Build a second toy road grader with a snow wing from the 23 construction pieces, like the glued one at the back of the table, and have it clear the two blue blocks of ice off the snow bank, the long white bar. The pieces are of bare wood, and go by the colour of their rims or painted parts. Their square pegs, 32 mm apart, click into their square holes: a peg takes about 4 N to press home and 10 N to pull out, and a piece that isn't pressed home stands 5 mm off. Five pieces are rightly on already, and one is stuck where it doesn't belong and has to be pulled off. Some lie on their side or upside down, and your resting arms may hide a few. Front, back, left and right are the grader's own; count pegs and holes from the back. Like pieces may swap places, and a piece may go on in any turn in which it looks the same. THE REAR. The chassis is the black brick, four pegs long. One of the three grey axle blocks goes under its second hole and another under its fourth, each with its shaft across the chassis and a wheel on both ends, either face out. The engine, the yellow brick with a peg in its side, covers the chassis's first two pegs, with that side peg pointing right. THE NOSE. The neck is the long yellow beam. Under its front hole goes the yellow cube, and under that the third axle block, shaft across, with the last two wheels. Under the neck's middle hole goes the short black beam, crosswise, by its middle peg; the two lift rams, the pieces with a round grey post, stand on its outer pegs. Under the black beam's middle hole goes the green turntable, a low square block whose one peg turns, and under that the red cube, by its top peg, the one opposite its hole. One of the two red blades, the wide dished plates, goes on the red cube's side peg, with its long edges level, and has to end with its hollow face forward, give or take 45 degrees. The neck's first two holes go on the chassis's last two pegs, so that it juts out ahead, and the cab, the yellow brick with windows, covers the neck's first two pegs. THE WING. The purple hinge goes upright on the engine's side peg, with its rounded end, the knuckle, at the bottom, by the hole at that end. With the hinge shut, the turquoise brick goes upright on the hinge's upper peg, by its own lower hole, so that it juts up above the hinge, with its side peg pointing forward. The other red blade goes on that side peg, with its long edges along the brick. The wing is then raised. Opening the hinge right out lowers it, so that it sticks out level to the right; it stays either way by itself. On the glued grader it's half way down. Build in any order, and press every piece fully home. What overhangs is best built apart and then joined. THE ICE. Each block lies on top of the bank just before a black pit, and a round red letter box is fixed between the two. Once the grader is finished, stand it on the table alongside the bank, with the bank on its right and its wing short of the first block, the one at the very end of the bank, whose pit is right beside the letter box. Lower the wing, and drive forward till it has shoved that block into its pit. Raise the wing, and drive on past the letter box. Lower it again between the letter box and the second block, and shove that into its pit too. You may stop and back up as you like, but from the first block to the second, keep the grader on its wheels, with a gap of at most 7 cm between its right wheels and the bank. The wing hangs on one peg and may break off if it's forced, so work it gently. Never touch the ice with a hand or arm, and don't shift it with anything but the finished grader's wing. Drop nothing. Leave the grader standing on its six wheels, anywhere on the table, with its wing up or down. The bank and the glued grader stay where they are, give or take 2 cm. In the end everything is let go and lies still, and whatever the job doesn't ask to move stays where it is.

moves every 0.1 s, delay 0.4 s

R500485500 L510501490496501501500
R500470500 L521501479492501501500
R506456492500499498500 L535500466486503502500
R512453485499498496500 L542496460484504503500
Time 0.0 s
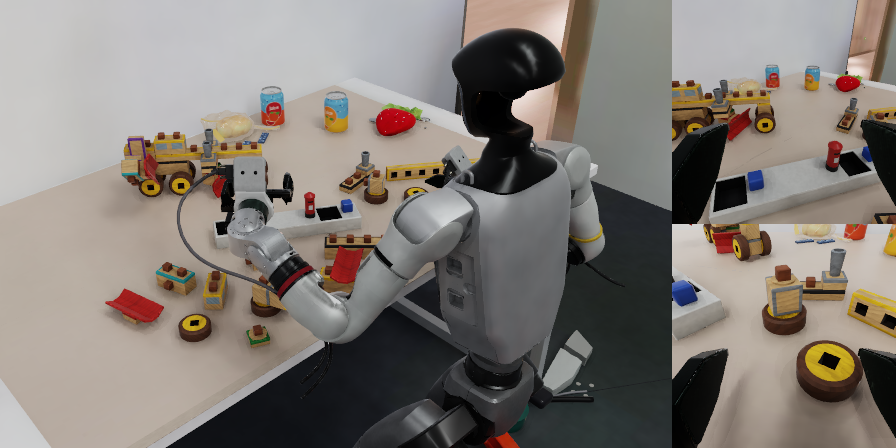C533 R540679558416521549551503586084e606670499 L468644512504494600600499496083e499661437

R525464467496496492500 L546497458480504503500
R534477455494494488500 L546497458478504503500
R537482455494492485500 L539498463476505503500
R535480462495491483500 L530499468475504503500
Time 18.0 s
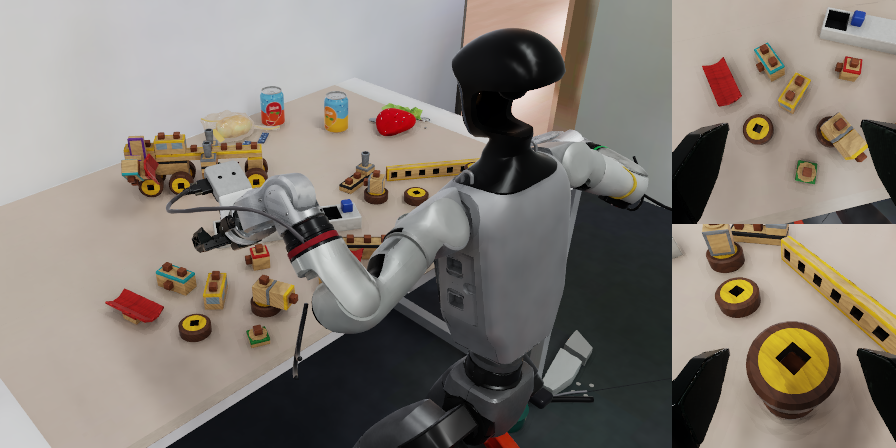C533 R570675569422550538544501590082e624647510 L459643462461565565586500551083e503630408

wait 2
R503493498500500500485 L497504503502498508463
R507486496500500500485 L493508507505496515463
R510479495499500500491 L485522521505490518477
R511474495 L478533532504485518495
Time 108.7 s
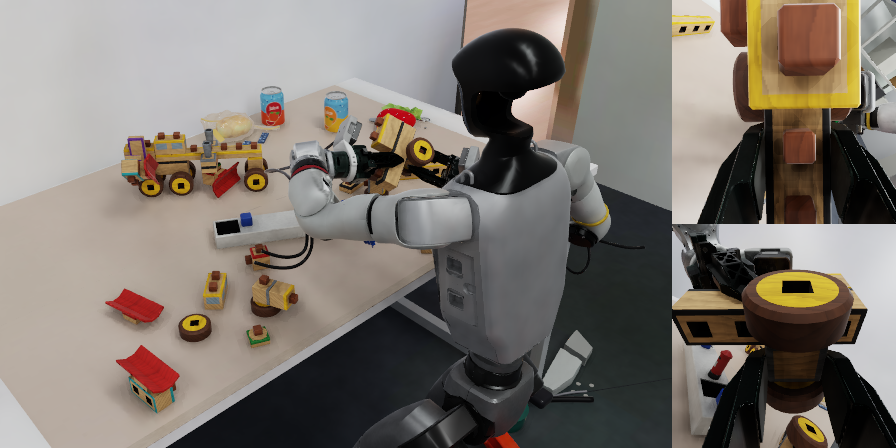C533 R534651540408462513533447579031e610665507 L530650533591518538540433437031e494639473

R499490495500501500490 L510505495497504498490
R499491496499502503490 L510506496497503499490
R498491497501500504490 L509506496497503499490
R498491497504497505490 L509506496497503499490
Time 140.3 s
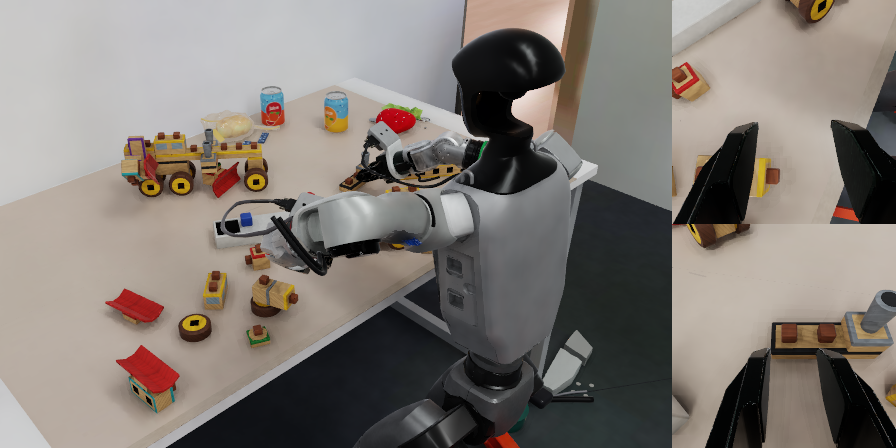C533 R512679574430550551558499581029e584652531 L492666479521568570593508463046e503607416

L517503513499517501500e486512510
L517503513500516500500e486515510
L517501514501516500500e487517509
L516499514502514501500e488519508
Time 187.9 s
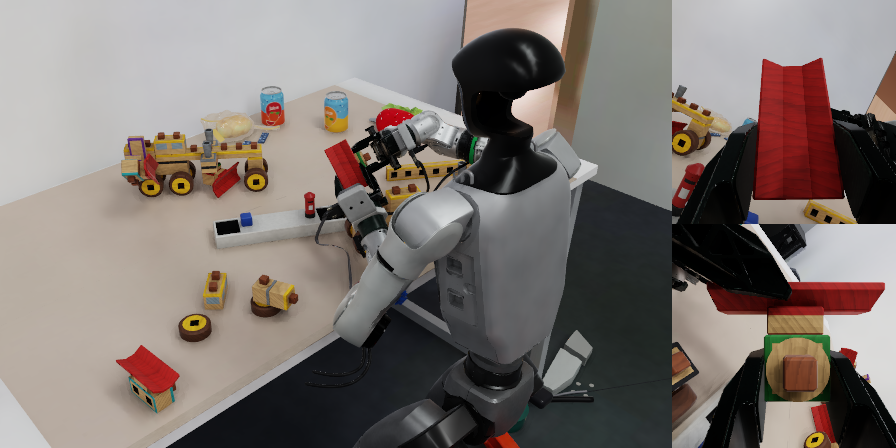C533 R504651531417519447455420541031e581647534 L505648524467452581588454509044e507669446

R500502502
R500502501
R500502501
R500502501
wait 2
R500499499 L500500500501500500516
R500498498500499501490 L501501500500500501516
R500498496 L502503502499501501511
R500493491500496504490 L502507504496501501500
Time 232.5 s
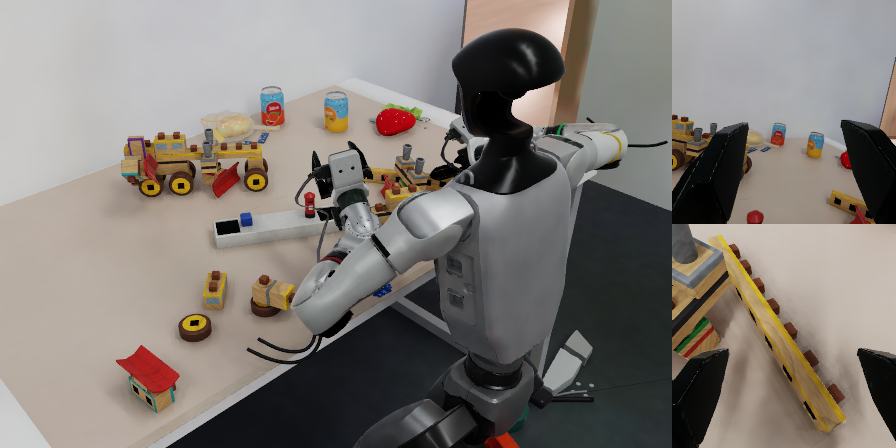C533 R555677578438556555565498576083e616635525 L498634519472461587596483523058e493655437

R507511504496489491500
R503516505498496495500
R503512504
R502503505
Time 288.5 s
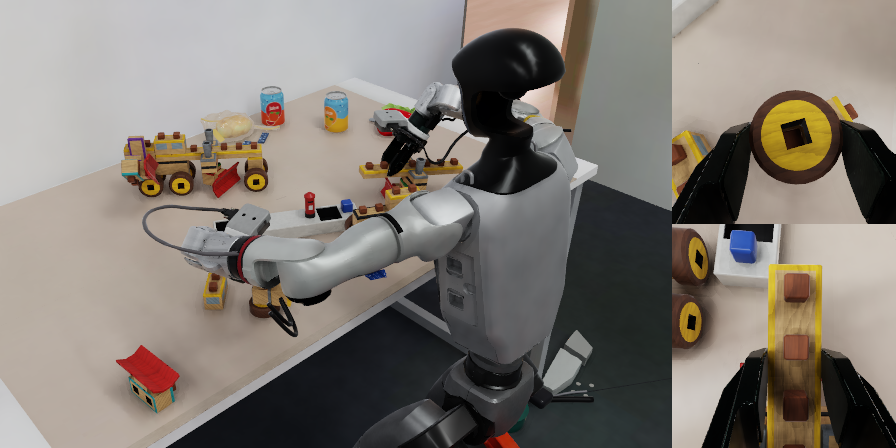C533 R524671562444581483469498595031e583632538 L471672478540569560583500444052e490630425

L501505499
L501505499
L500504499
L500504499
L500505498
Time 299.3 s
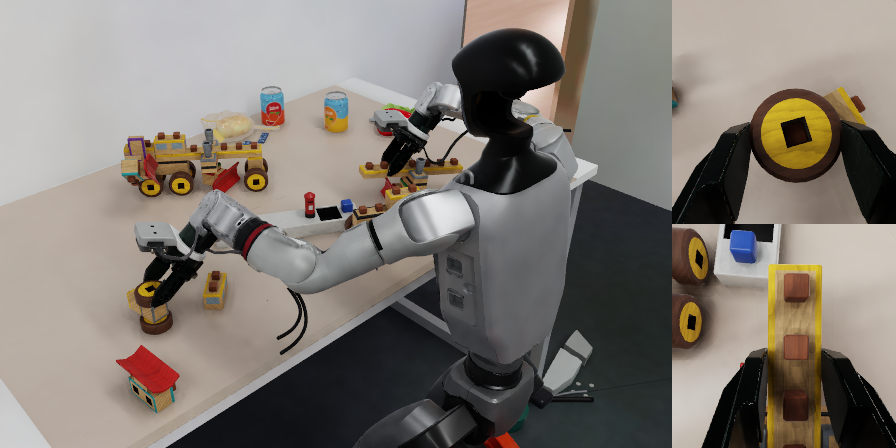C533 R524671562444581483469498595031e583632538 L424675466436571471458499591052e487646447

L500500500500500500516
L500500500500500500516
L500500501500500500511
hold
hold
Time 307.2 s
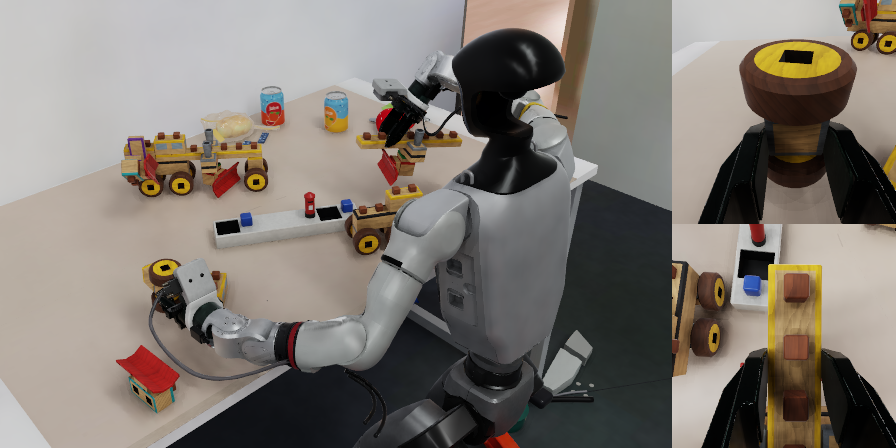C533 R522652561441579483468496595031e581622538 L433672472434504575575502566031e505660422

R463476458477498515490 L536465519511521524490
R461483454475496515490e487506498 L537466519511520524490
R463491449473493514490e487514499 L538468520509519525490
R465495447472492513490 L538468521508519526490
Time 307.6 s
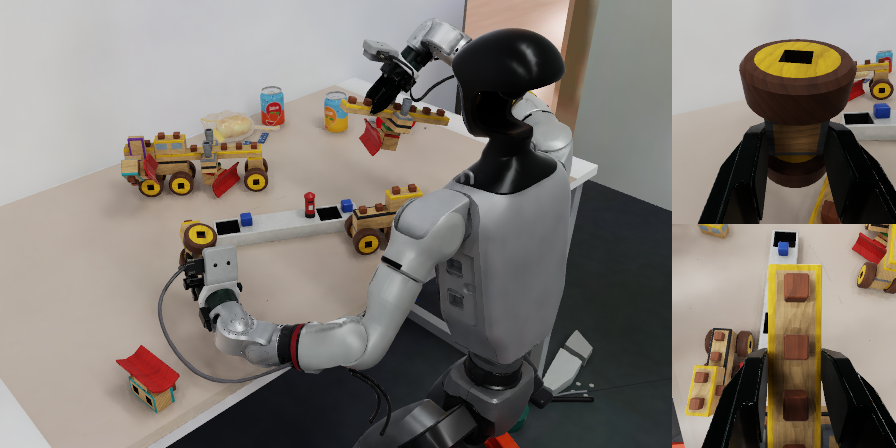C533 R513633553433569473468506595031e574615536 L445660481460479589589516543031e505662425

R472498448473491511490 L536470520507517525490
R477494450475490510490 L534472518507515523490
R483492458479490508490 L529477515506512519490
R487491464482490507490 L526479514505511517490
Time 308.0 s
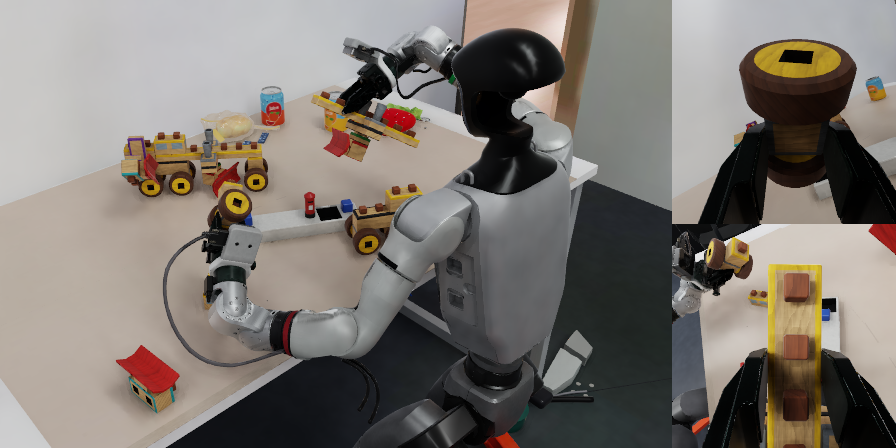C533 R499629538424546454462527589031e568617535 L458647489494461592589540523031e502662432

R492491474487493505490 L518485513503507510490
R494491481490495504490 L513489513501503505490
R498493489494497503490 L507494509
R499495493496497502490 L504496505
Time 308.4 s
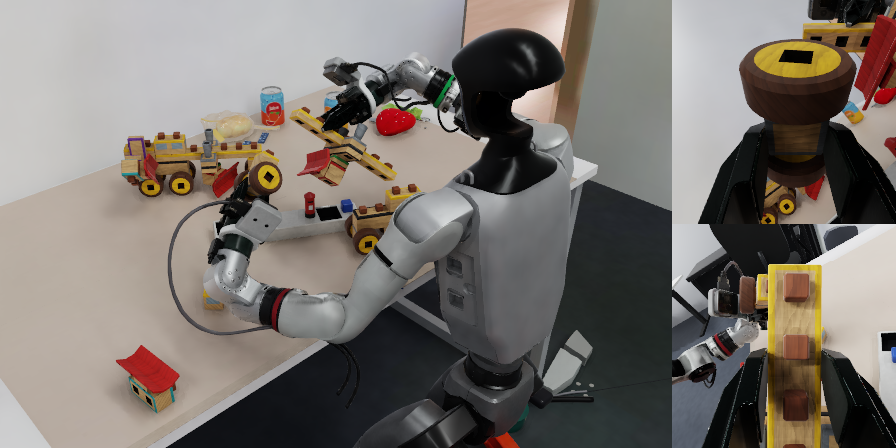C533 R491629521427523436450546574031e563626534 L469637495521457588577563512031e498660437

R500497497 L501499502
R501497497 L501499501
R501497496
R501497495
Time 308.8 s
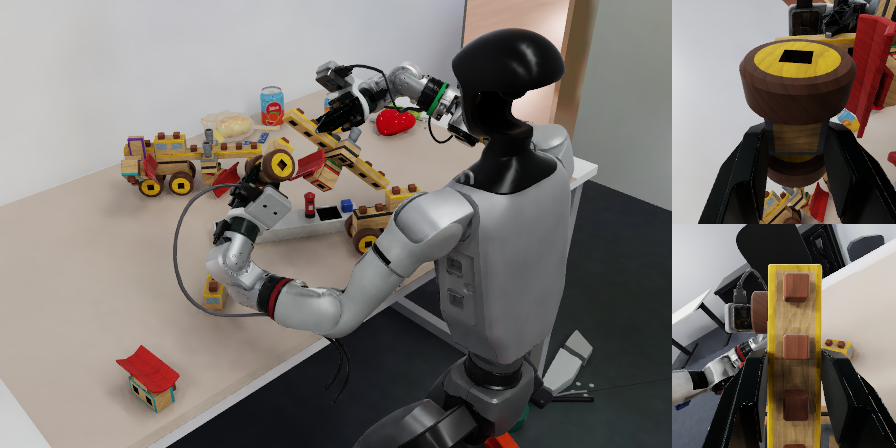C533 R488627516429514431445551567031e560628532 L473634498528458586572569510031e497660439

R500497496
R500498497
R500499499
hold
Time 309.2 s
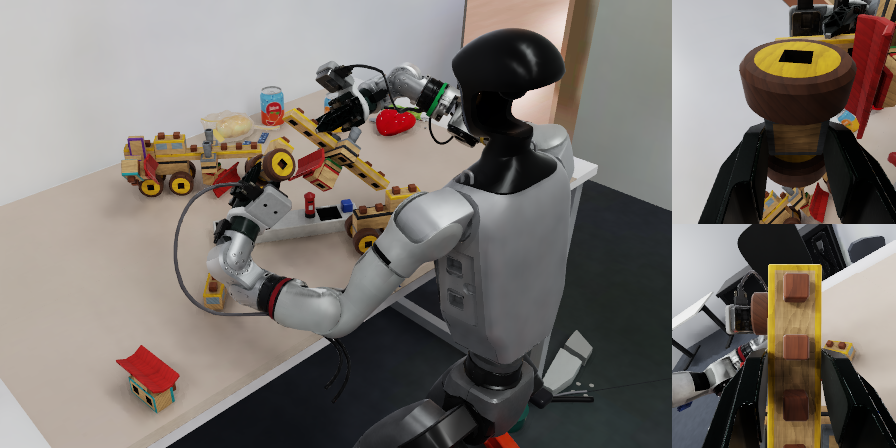C533 R488627516429513431445552566031e560628532 L473634499528458586572569510031e497660439

hold
L503495506
L506490511500501500490
L507491513
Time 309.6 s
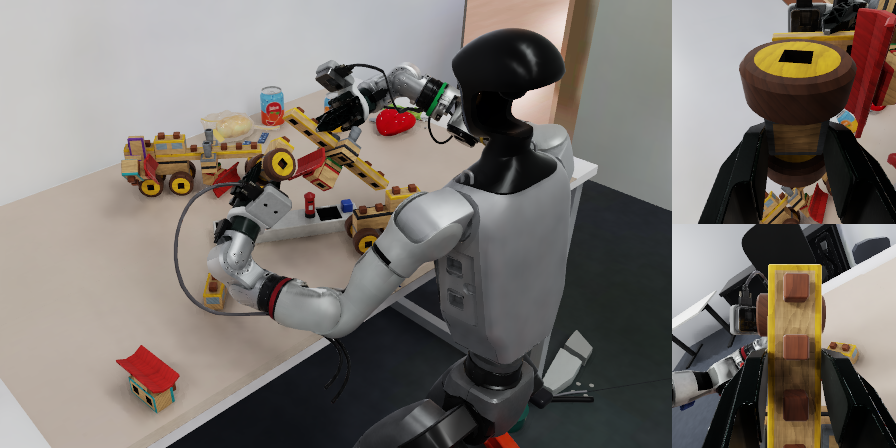C533 R489627515430512430444551565031e560628532 L473634499528458586573568510031e497660439

L506492512
L504494508
L503496505
L502497504
L502498504
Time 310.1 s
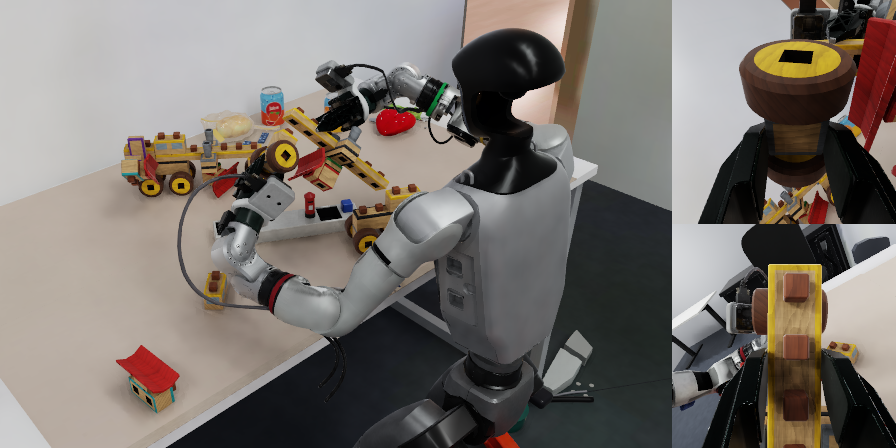C533 R489627515430512430444551565031e560628532 L474631502528457586574567509031e497660440

L501498503
L501498502
hold
hold
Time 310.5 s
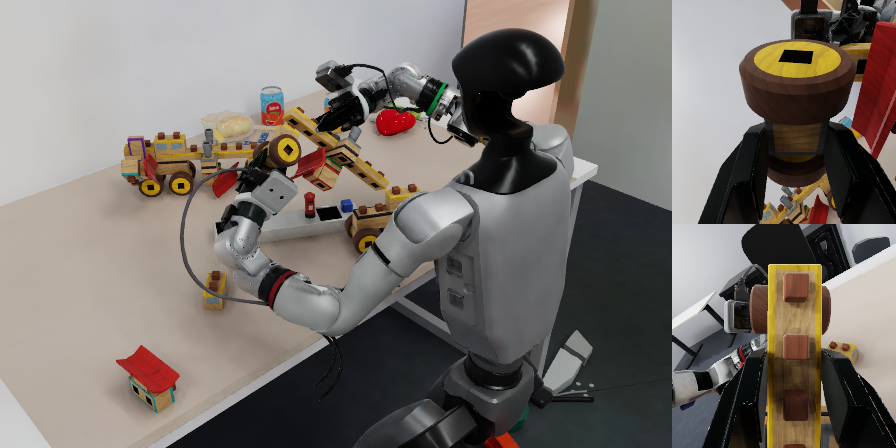C533 R489627515430512430444551565031e560628532 L475630504528457586574567509031e496659440

hold
hold
hold
hold
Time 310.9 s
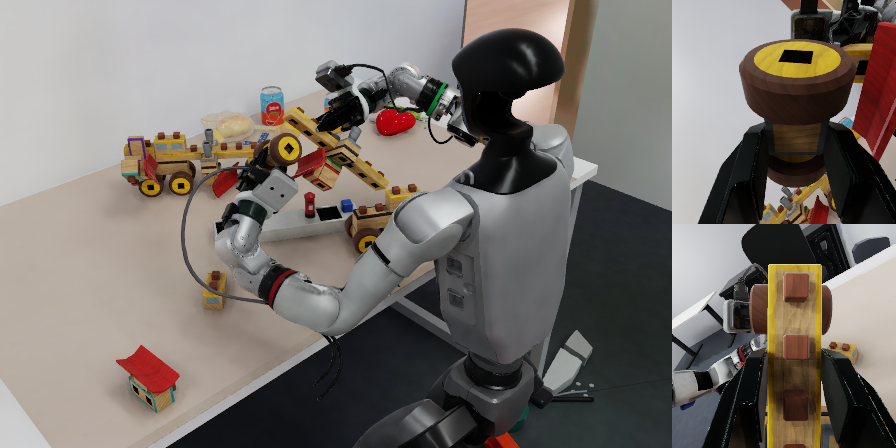C533 R489627515430512430444551565031e560628532 L476630504528457586573567509031e496659440

hold
hold
L500499500500501501490
L501499501
hold
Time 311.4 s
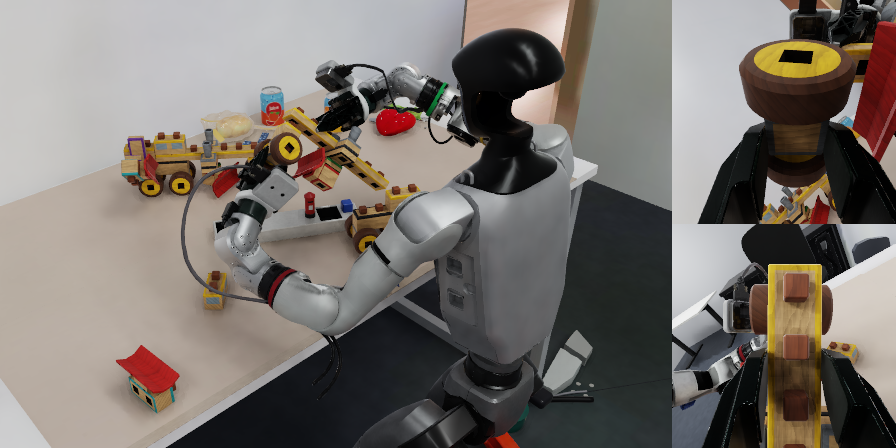C533 R489627515430512430444551565031e560628532 L476629504529458586573568509031e496659440

L501499501
hold
L501499501
L501499502
L501499502
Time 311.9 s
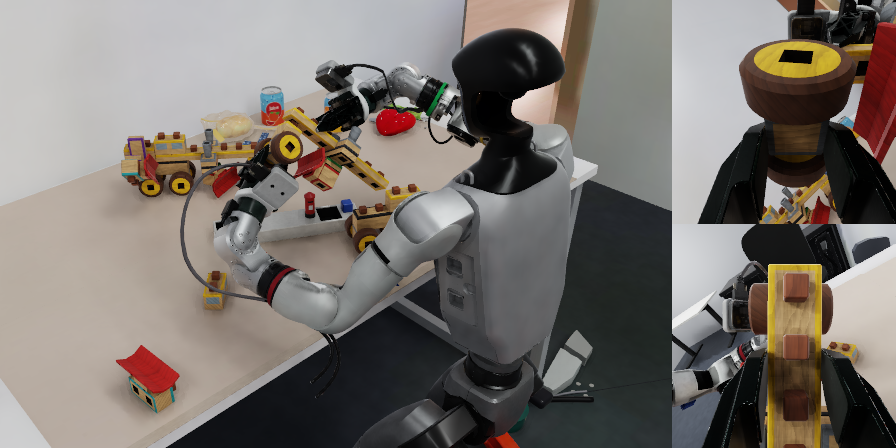C533 R489627515430512430444551565031e560628532 L476629505530459586572569508031e496659441

L502499503
L502499503
L501499502
hold
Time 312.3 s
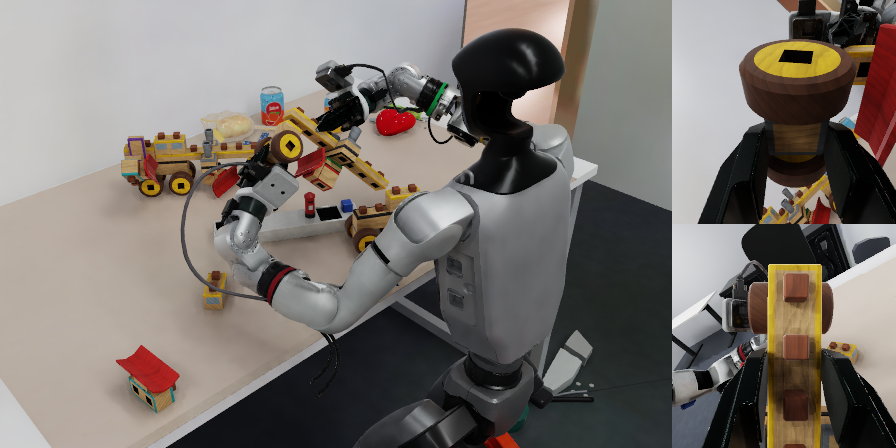C533 R489627515430512430444551565031e560628532 L476629505530458586572569508031e496659441

hold
hold
R500502497500499499490 L502498502
R500504495500498498490 L504496504501501501490
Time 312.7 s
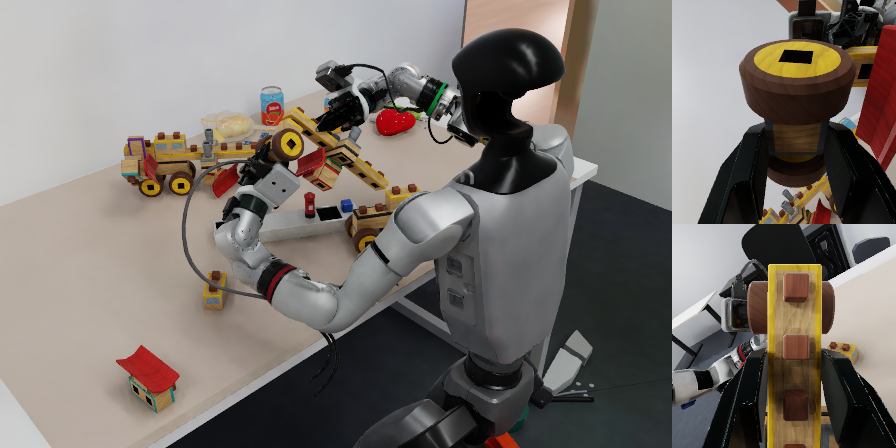C533 R489627515430512430444551565031e560628532 L476628506530458586572569508031e496659441

R500506494500498498490 L505495505
R500508492500497497490 L507494505502502502490
R500508491500497497490 L506494504500502502490
R500508492500497497490 L505494502499502503490
R500508492500497496490 L505495503501503503490
R500508492500498496490 L505496503504505502490
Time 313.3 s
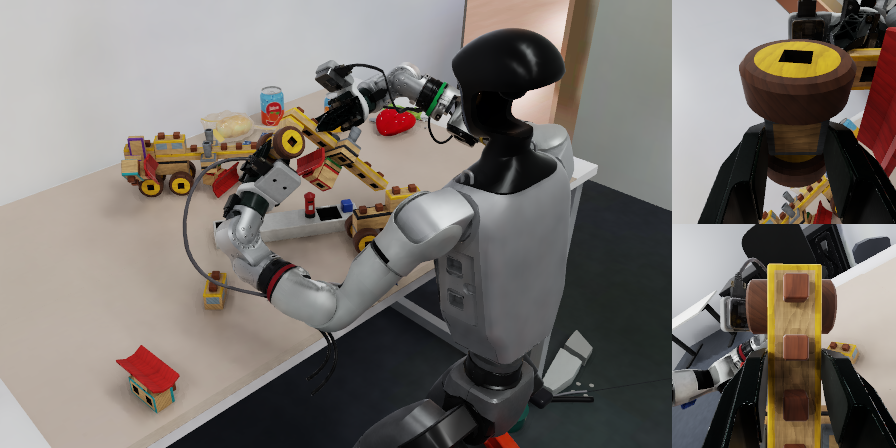C533 R488627515430512430444551565031e560628532 L477628507530459586572569508031e495659441

R500508492500498497490 L505497502506503499490
R500507490500497497490 L507497501506500498490
R501506490499496498490 L508494499503498499490
R501506491499496498490 L508493499500498501490
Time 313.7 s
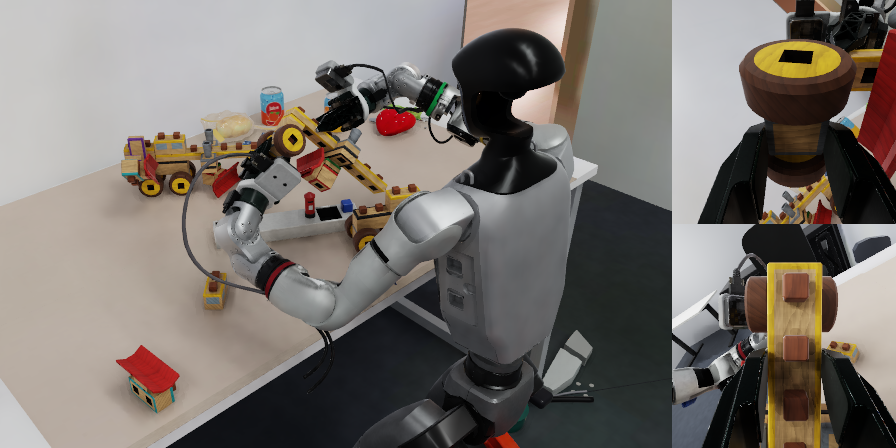C533 R488627516430513430444552565031e560628532 L477627507531460586571570506031e495658441

R500507491499497498490 L506493501500501503490
R499508492500498497490 L504494502502503503490
R499504497500499498490 L502497501502503502490
R500500500500500500490 L500500500501502500490
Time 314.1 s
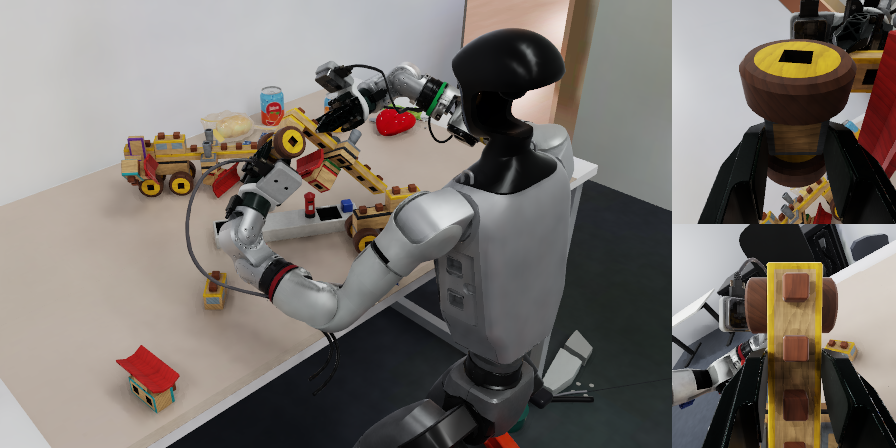C533 R489627515430513430444551565031e560628532 L477628507529457586573568510031e496659442

R501497502499501501490 L499501499501501499490
R501495504499501502490 L498502498500500499490
R501495503 L499501498
R501495503
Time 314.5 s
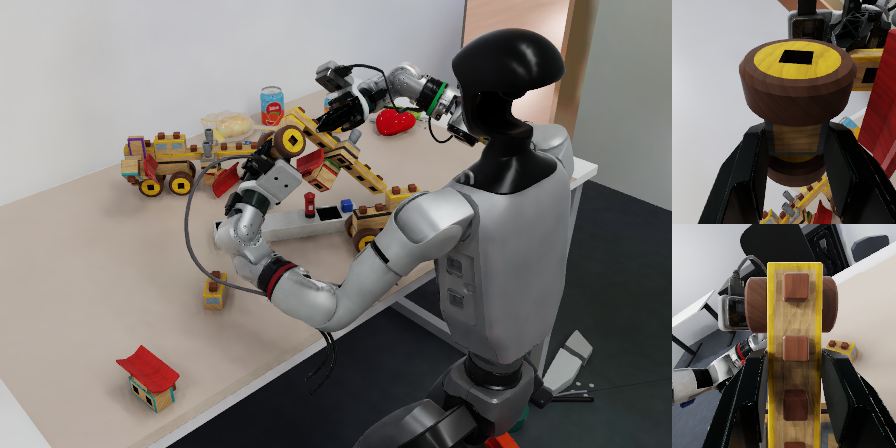C533 R489627515430513430444552565031e560628532 L477628507530459586572569508031e495659441

R500495503
R500495503 L499501499
R500495503 L499501499
R500496503 L499501499
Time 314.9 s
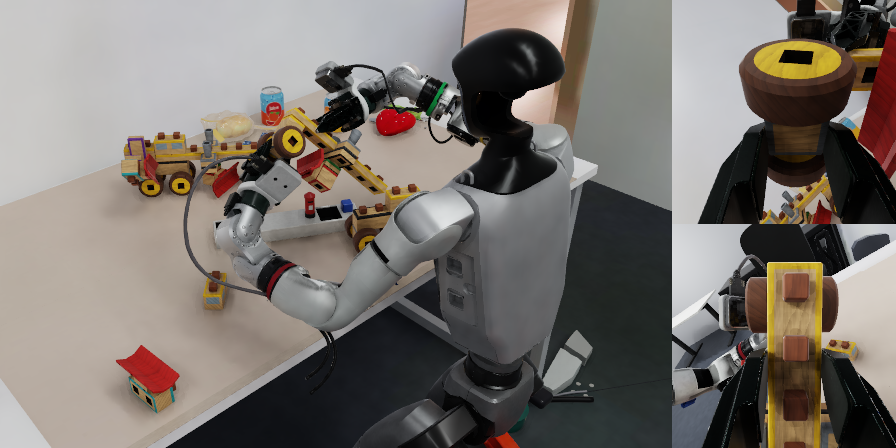C533 R489627515430513430444552565031e560628532 L477628507530459586572569508031e495658441

R500496503 L499501499
R500496503 L499501499
R500497503 L498501499
R500497503 L498501500
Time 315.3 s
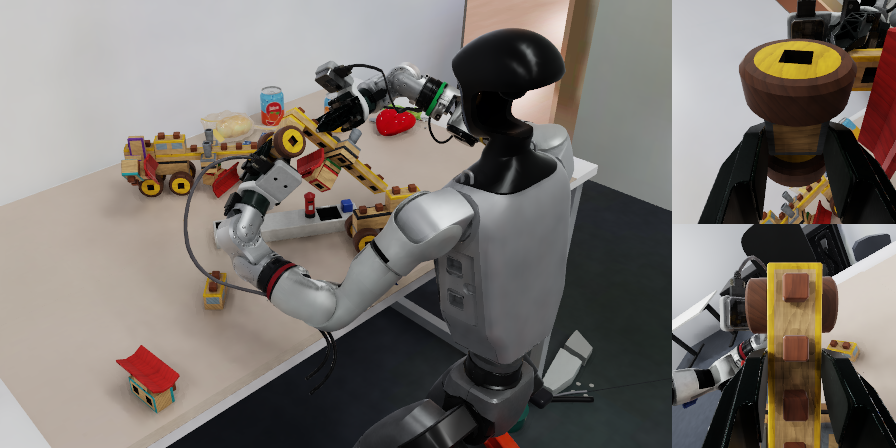C533 R489627515430513429444552564031e560628532 L477628507530459586572569508031e495658441

R500498502 L499502500
R500499502 L499502500
R500499502
hold
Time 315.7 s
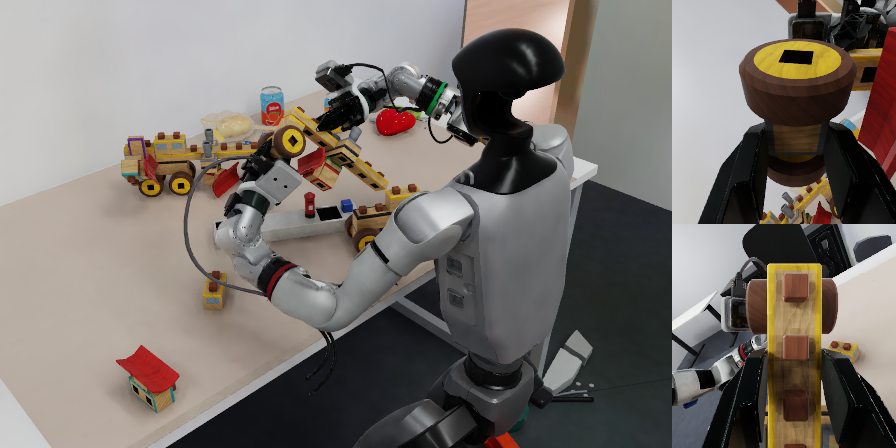C533 R489627515430512429444552564031e560627532 L477628507530459586572569508031e495659441

hold
hold
hold
R501502499 L500500500500500500524
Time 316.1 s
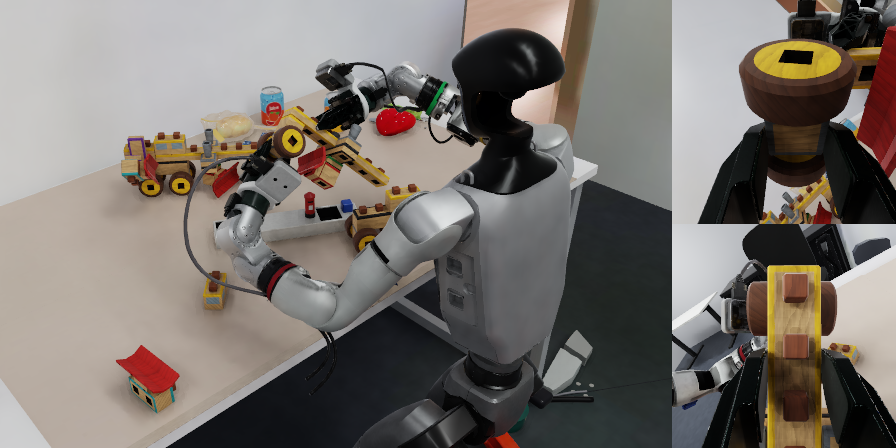C533 R488626516430512430444552565031e560627532 L477628507530458586572569508031e495659441

R500503497500499499490 L501500501500500500524
R500505494 L502498501501500501517
R499508488499496497490 L503496501
R500508489500497497490 L503497501
R500508489500497497490 L504497501
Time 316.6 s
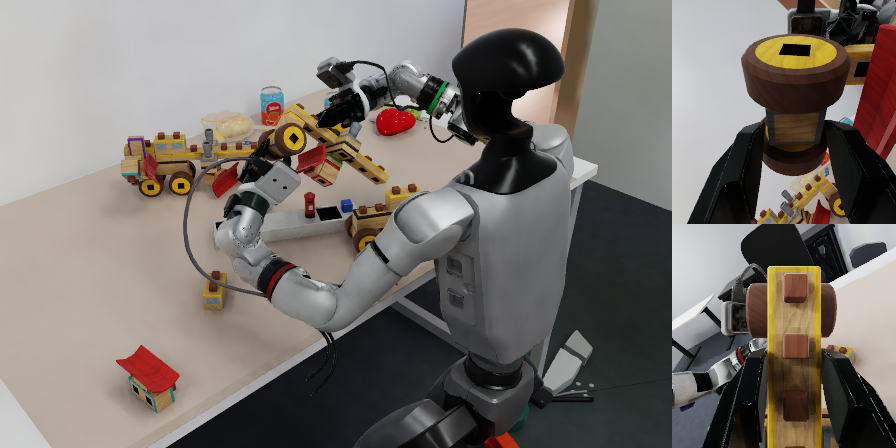C533 R489625518428511431444550566031e560627532 L476628507529459586572568508045e496659441

R500508490499497497490 L503497501
R500507491498497497490 L503497501
R500506493499498497490 L502498501
R500504495
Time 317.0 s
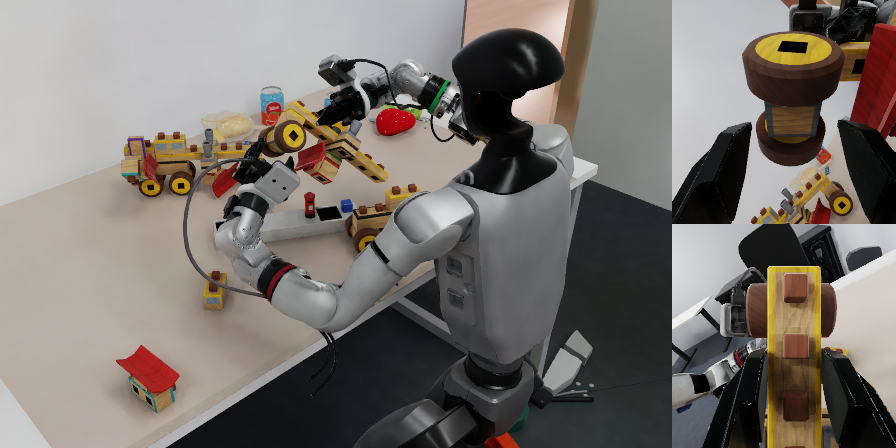C533 R489625518428511432444549567031e560627533 L476628507529459586573568509054e496659441

R500503497
R500502498
hold
hold
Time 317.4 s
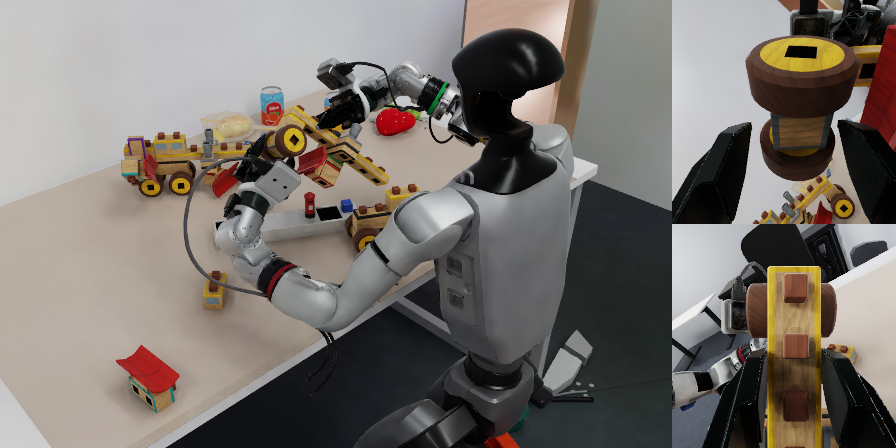C533 R489626516429512430444551565031e560628533 L477628507529458586572569509054e495659441

hold
hold
R498501500508501508490 L495507487
R496503500516502515490 L490514473
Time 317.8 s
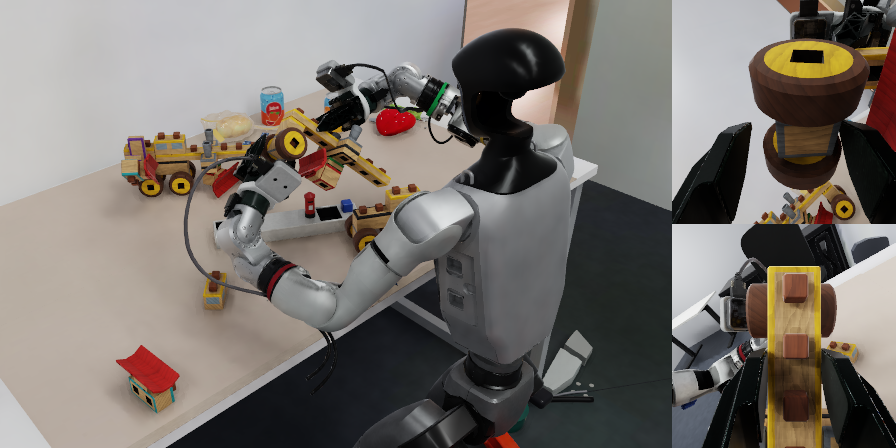C533 R489627515430512430444552565031e560628532 L477627507530458586572569509054e496659441

R492501501526506513490 L476520471496492489500
R490497502530510506490 L468521478492484480500
R490497502529513497490 L464522486488479474500
R491499503526514491490 L464522489486478473500
R491504505523515487490 L464523490486478472500
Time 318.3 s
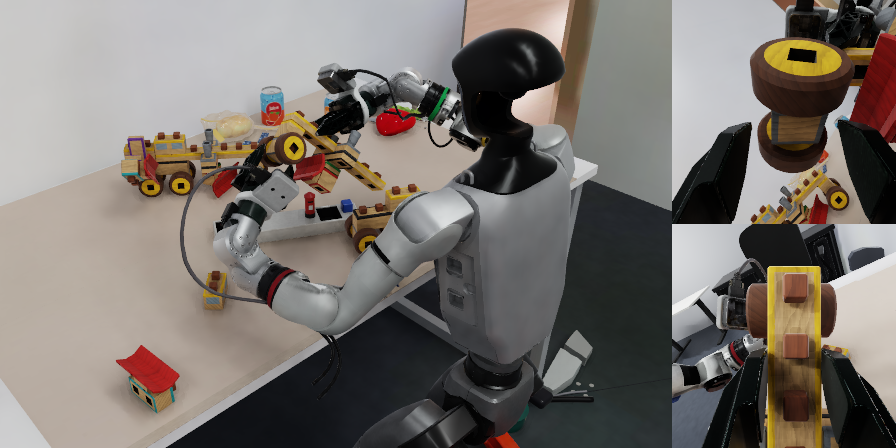C533 R488628515428513432441540570031e561630533 L475631502529459587572569508054e497659438

R492507507522515485490 L463524490486478472500
R493514507520515482490 L462524489486477472500
R493519510519515481490 L462525487486477471500
R495531513516514479490 L464525487487478472500
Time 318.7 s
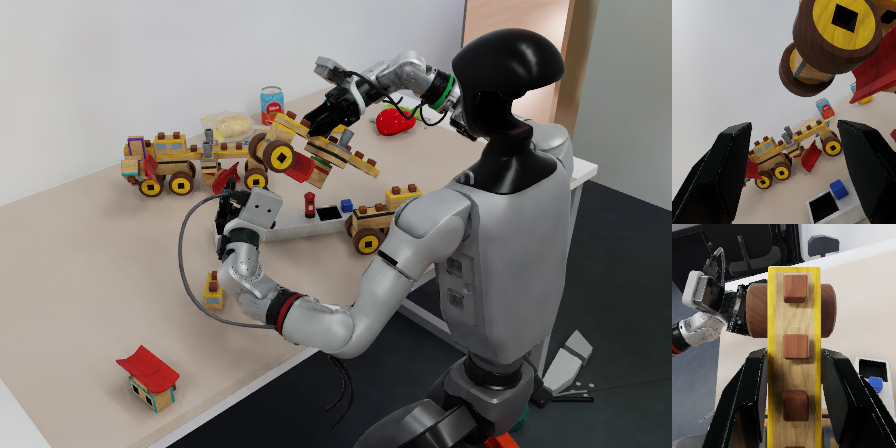C533 R485627514421536449452515586031e560624532 L463640496496469595587546519054e501659427

R496540514515513478490 L466525487488479473500
R498548515512511479490 L471523487489482477500
R498551515510509481490 L475520488490484480500
R500549515506507485490 L482514491493488485500
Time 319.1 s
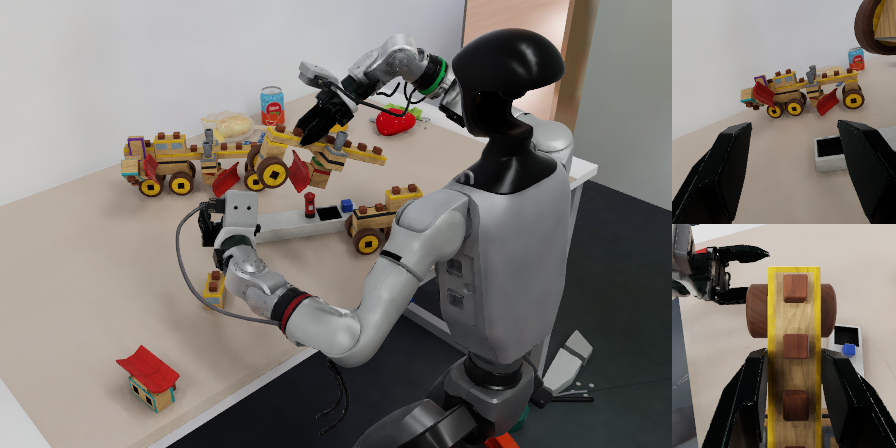C533 R482631513427561470464503593031e554616527 L451649493464493593590522537054e502654420

R500545515503505488490 L486511492495491489500
R500534513502503494490 L491508493497494494500
R500525513503503497490 L494504494498496497500
R499513511503502500490 L496502495
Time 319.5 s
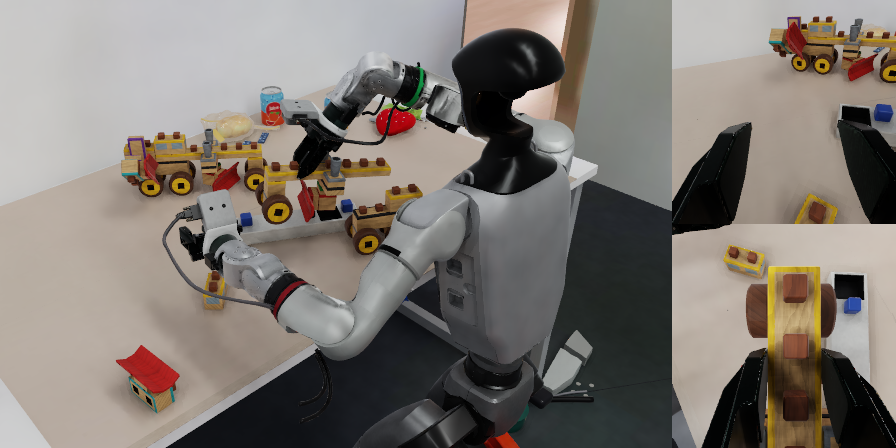C533 R482648513443580483472500596031e547616520 L442656490447515583585505553054e499650419

R498504509504502500490 L497501496
R499500508504502501490 L497500496
R500500509503502500490 L497500496
R500499508503502500490 L497500497
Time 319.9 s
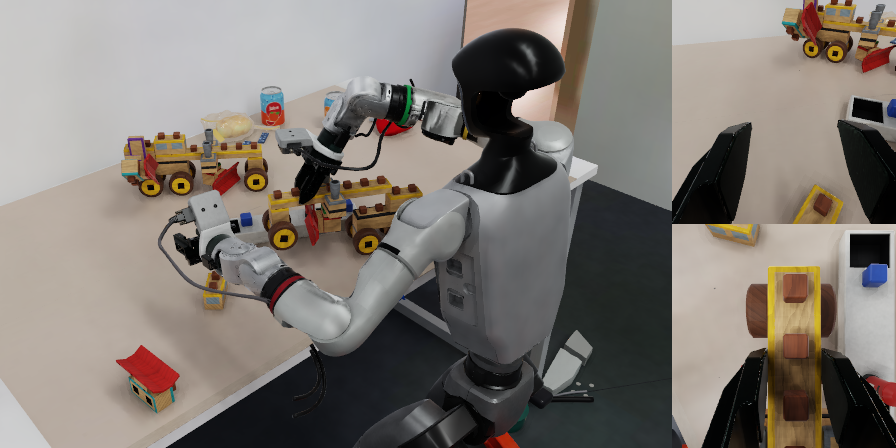C533 R482660514450585483474504596031e545620519 L440658489444522580582501557054e498650420

R499500508 L498500497
R499499507503501501490 L499501498
R499499504
hold
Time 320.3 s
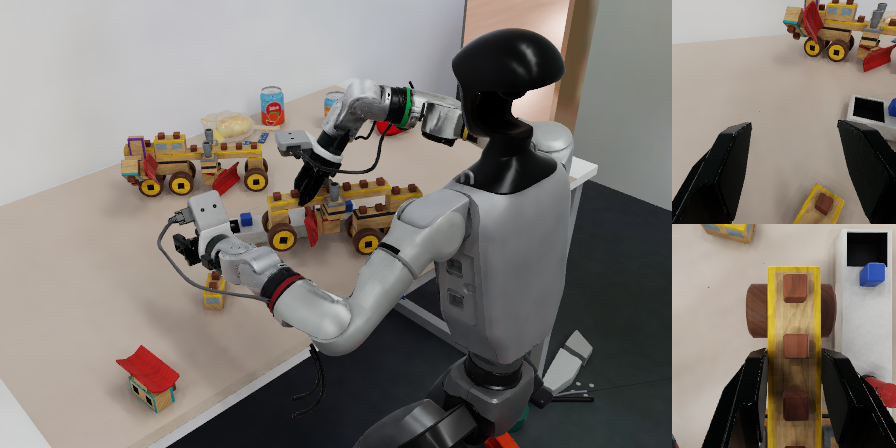C533 R482660515450585485474502597031e545620519 L439658488443522579582501558054e498649420

hold
hold
hold
R499507500 L515501503499506500500
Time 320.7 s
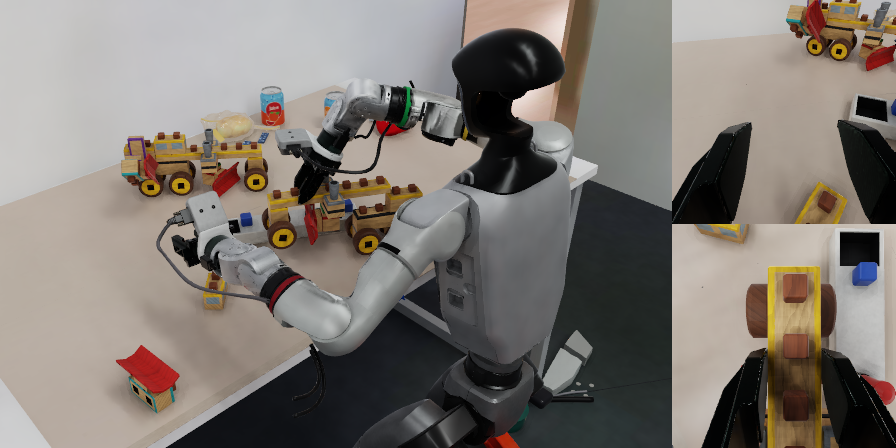C533 R482660516449585486475500597031e545620519 L439658488443523579581501559054e498649419

R498513499 L531503505499512500500
R498515499 L552502510499520500500
R498513498 L563499513500525501500
R499508499 L570499515500527501500
R499504498 L572499515500528501500
R499501497 L573501514499528501500
